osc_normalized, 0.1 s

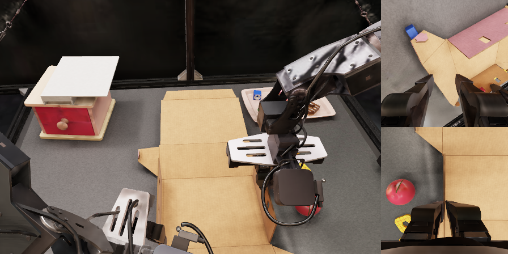R 10 -106 70, 0 0 -100, 3 100 0, 3. L -111 86 83, 26 -47 -84, 85 -30 43, 31. Camera -314 55 530, 73 -6 -69, -8 -100 0

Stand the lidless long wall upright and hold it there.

[0.000, 0.000, 0.000, 0.000, 0.000, 0.000, 1.00, -0.031, -0.006, -0.031, -0.047, 0.001, 0.095, -0.02]
